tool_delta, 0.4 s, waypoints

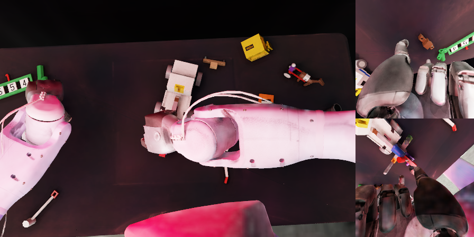R -32 775 113, 4 97 24, 96 3 -28, 28, tips -52 -70 199, -47 -106 199, -28 -75 101, -8 -76 93, 11 -84 84. L -344 864 218, -25 96 -10, -46 -3 89, 80, tips -60 50 197, -59 145 197, -28 79 97, -7 80 91, 12 87 82. Camera 946, 0 98 20, 100 0 0

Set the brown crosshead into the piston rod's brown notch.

R500500500500500500502t500499500i500501500 L511518513504506494502t500500500i500499500m500500500r500500500
